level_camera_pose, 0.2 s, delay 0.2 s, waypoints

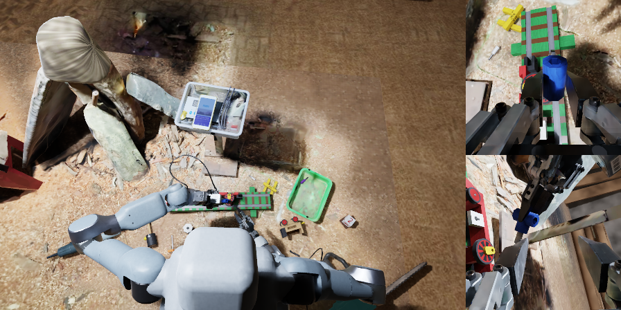R 18 1270 255, -53 19 83, 18 -93 33, 50. L -42 1319 320, 64 76 11, -2 16 -99, 20. Camera 1568, 0 92 40, 100 0 0
R504818314447519583518407533050 L490830330564576511498516401020

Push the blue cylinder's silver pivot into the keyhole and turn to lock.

R504818314447519583518408533050 L487834333554584506471525407000
